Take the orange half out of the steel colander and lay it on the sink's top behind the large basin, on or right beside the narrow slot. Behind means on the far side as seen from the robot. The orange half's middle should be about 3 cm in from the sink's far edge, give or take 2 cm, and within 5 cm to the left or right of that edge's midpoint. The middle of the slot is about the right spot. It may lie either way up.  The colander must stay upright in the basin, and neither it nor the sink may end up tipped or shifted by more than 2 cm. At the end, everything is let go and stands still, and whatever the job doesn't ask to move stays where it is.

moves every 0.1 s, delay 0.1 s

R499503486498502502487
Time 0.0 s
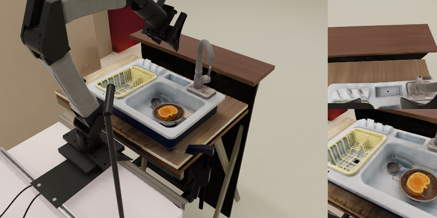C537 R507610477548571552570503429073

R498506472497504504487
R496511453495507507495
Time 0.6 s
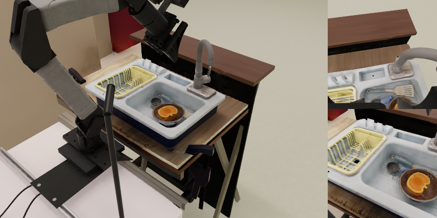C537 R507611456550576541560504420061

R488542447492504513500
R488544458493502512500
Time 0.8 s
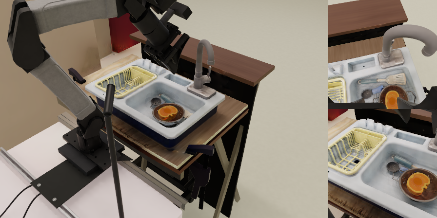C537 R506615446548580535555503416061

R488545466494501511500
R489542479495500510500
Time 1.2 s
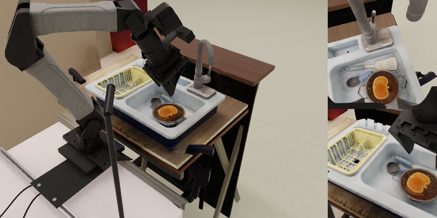C537 R504626435543586528550502414061

R493521496498500506500
R493516497499500505500
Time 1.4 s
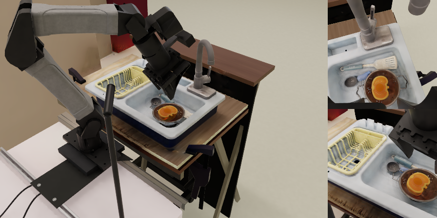C537 R504628435542586527551502414061

R494515497499500505500
R494515497499500505500
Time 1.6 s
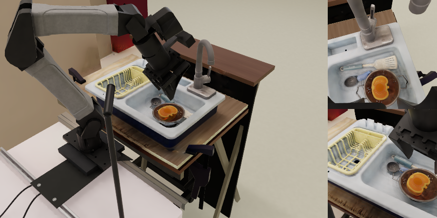C537 R504628435542586527551502414061

R493515497499500505500
R494512498499500505500
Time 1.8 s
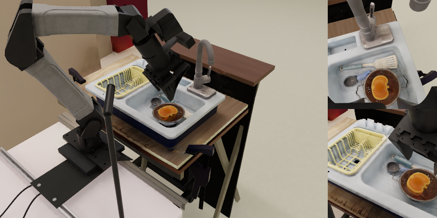C537 R504629435541587527550503414061

R497507499499499503500
R499504499
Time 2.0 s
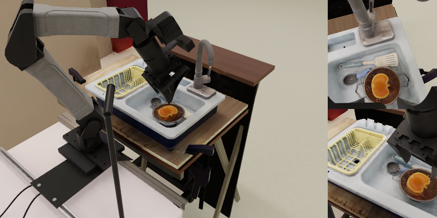C537 R503631434540588526550503414061

R498503499
R499502500
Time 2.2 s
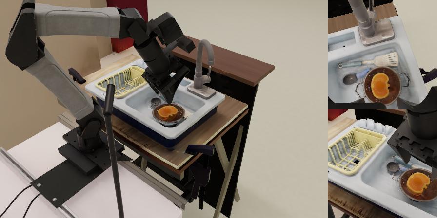C537 R503631434539588526551503414061

hold
hold
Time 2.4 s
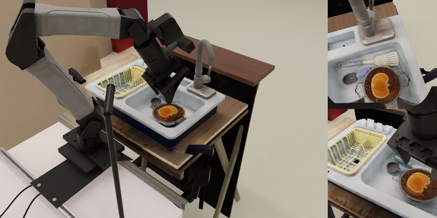C537 R503632434539588526551503414061

hold
hold
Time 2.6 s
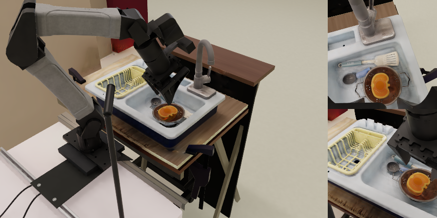C537 R503632434539588526551503414061

R506511504
R511521508500498500500
R510521508
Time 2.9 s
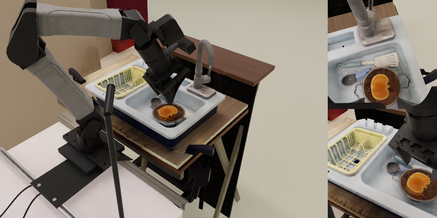C537 R504633435539588526551503414061

R504520505
R503516505
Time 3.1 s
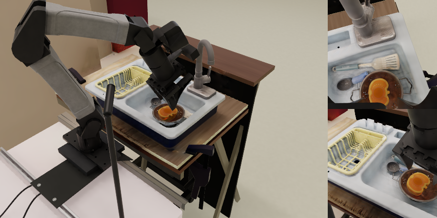C537 R506638435538589526551503414061

R501516504500498500500
R500515504
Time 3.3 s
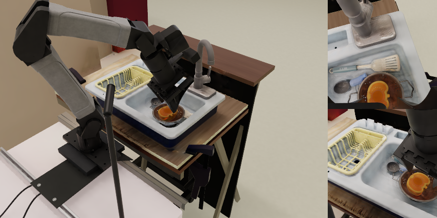C537 R506641435538589526551503414061

R500512504
R501509504
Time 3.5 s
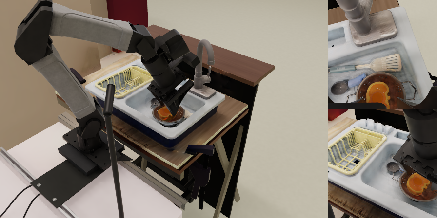C537 R506643435538589526551503414061

R501508505
R501508505
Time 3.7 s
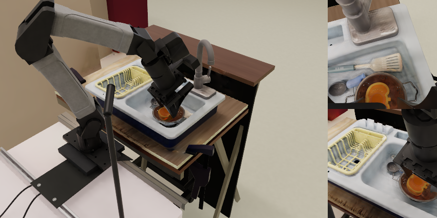C537 R506645435538589526551503414061

R501508504
R500508504
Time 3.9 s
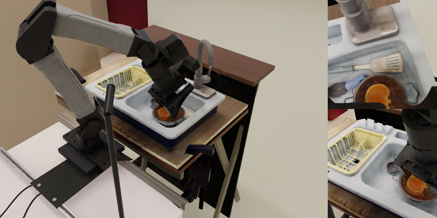C537 R507646435538589526551503414061

R500504504
R500502504
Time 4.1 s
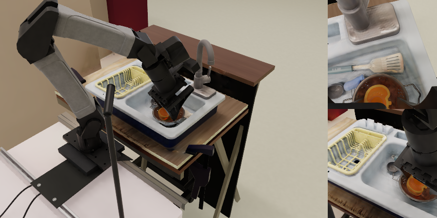C537 R506648435537589526551504414061

R501500504
R501499504
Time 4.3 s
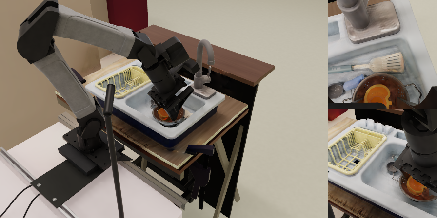C537 R506648435537589526551504414061

R501499504
R501499504
R501500504
R501500502
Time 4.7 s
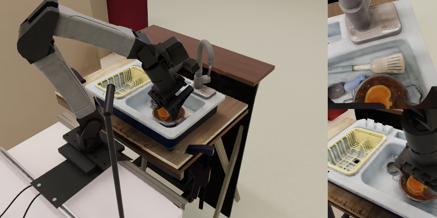C537 R507648436538589526552503415061

hold
hold
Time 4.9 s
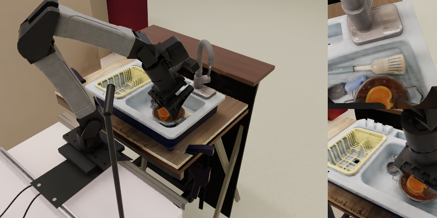C537 R507648436538589527552503415061

hold
R500500500500499500460
R500500500500499500460
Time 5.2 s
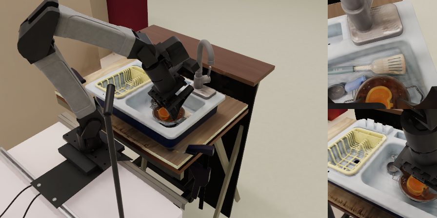C537 R507648436538589527552503415053

R500500500500500500475
R500500500500500500479
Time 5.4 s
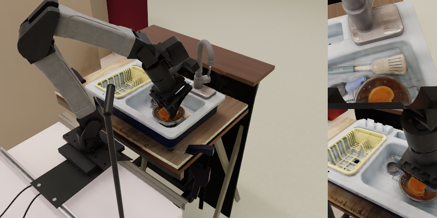C537 R507648437537589527553504415042

R500500500500500500479
R500500500500500500479
R502489500
R503478501
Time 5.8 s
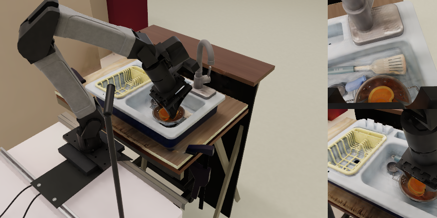C537 R507648437537589527553504415042

R499460507
R500445514501499496490
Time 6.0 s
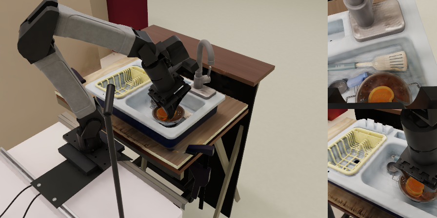C537 R504646436534591526553505415042

R494443528502498494490
R488446538503500493490
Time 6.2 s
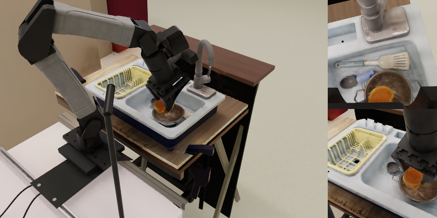C537 R503640439531591527556505418042

R489459542503502494490
R494470541502505495490
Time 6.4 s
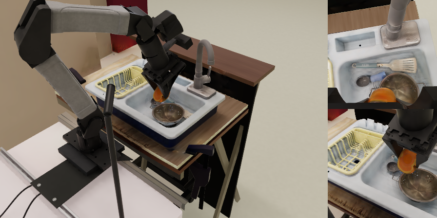C537 R500633447531590530561505421043

R498477537501506496490
R506485537501507498490
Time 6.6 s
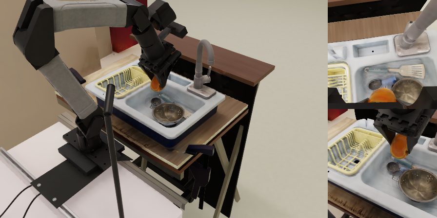C537 R498629454532589531563504422043

R513489537501506498490
R518491538501506498490
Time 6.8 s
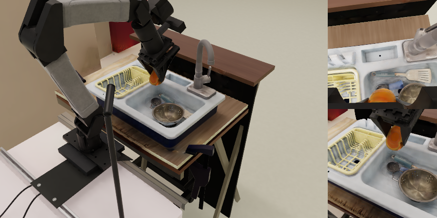C537 R498629460532590530563504422042

R524494537502504497490
R527496533503503496490
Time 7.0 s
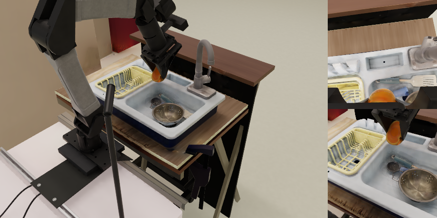C537 R500630466531590529563503422041

R527498527502503496490
R519495518502503497490
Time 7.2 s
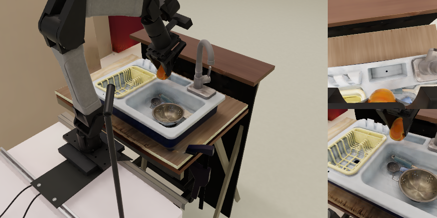C537 R504631471532590529563503422041

R517496515502502497490
R516496513503502497490
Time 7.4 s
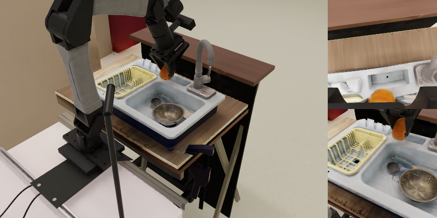C537 R506633474531590529563503422041

R517498513503502497490
R515498510502502497490
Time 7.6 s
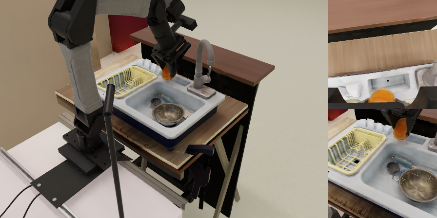C537 R507634475532590529563503422041

R514496509502502497490
R512496507502502497490
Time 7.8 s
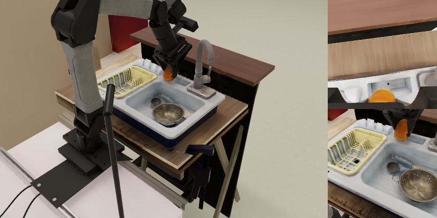C537 R508636476532590529563503422041

R511498505502502497490
R510501504502502498490
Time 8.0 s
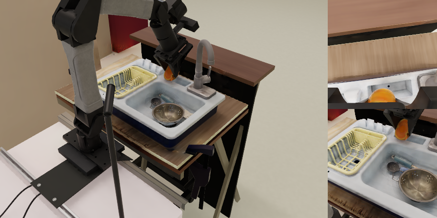C537 R509636477533590530563503422041

R508502502
R505503500
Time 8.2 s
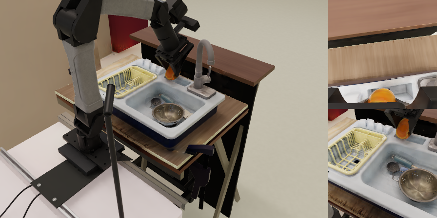C537 R510636478534589532563504422041

R504503498
R503503497
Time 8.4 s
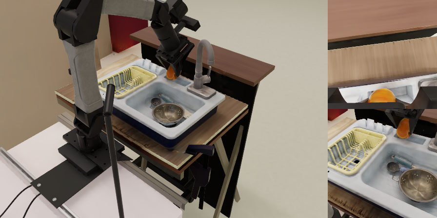C537 R511636479534588532563504422041

R503503497
R503502497
R503502497
R503501497
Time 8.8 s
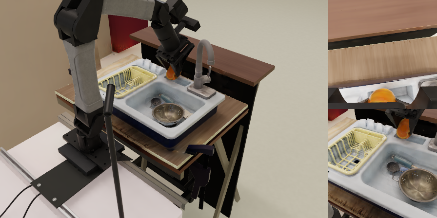C537 R511637479534588532563504422041

R502501497
R502500498
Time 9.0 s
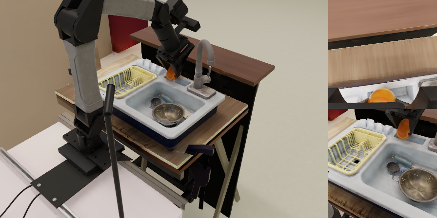C537 R511637479534589532563504422041

R501500498
hold
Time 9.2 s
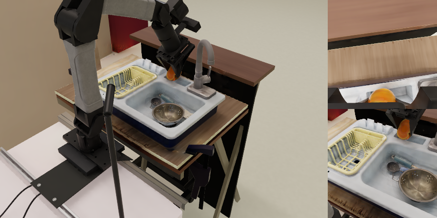C537 R511637479534589531562504422041

hold
hold
R500500500500500500526
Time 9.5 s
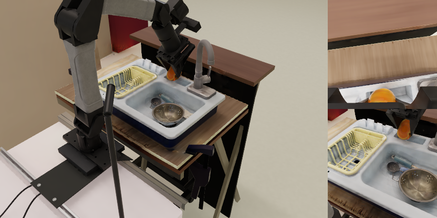C537 R511637478534589531562504422041

R500500500500500500526
R500500500500500500522
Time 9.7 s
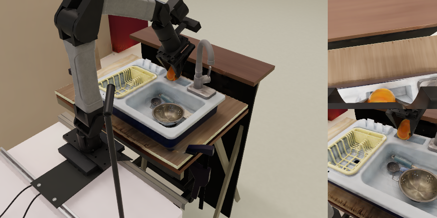C537 R511637478534589531562504422054

hold
hold
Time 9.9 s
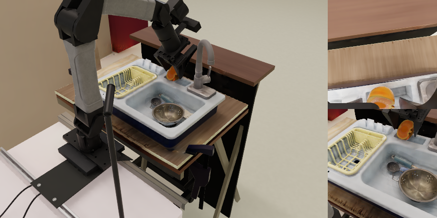C537 R511637478534589531562504422067

hold
hold
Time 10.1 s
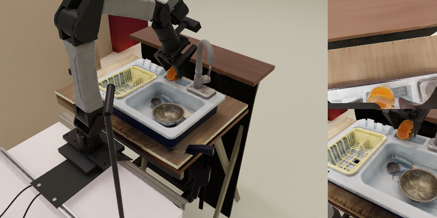C537 R511637478534589531562504422066

hold
R502488502
R505476505
R502460505
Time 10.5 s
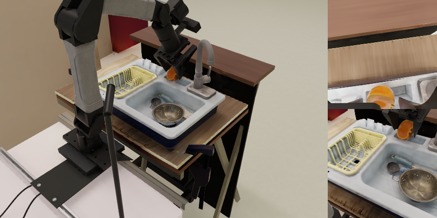C537 R511637478533590530562503422066

R501446507503500496500
R495447505503500496500
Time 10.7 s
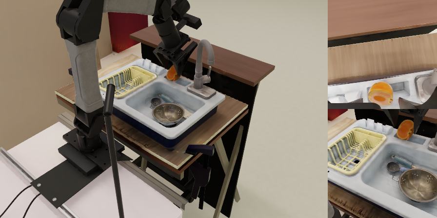C537 R510632477531591528562503422066

R490451505504500496500
R492463506505500496500
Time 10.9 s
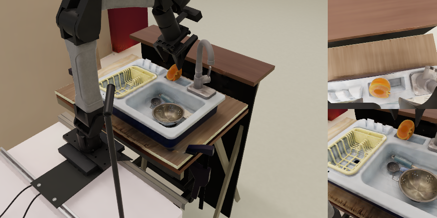C537 R510626476531591526561502421066

R494471508506500495500
R497477507505500495500
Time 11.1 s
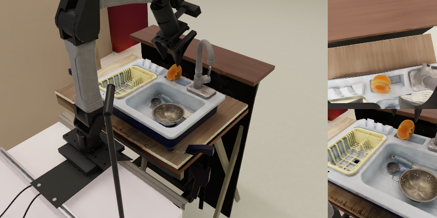C537 R509624476531591527561502421066

R497480506505499496500
R497480506505499496500
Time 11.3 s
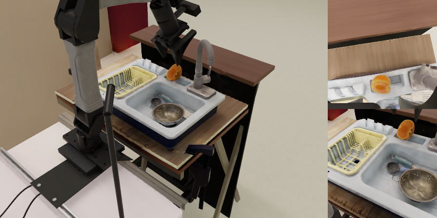C537 R509623476532591527561502420066

R497480506505499496500
R497482506504499497500
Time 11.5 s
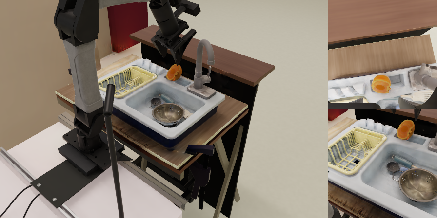C537 R509622477533590528561502421066

R499488504503499498500
R499496502
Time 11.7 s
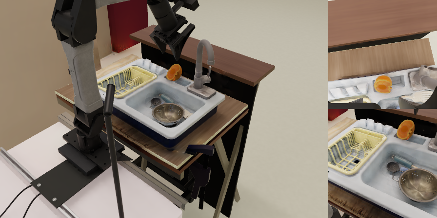C537 R508619478535589530561503421066

hold
hold
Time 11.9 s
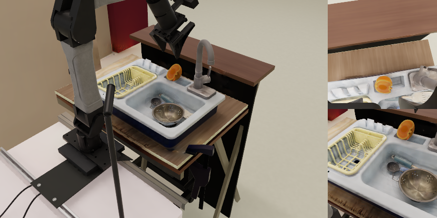C537 R508618478535588531561503421066

hold
hold
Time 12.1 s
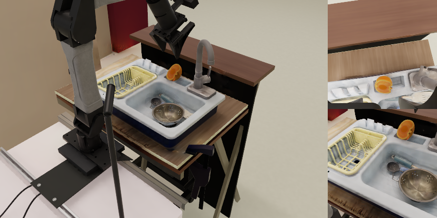C537 R508618478535588531561503421066

hold
hold
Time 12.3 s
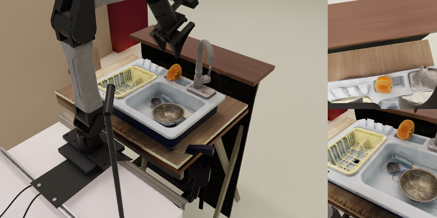C537 R508618478535588531561503421066

hold
hold
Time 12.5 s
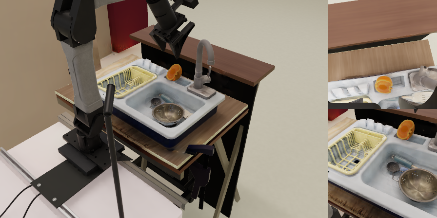C537 R508618478535588531561503421066

hold
hold
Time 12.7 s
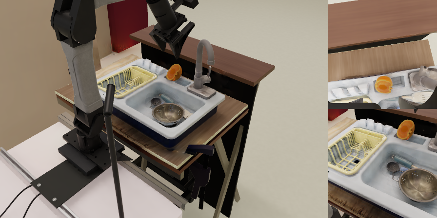C537 R508618478535588531562503421066

hold
hold
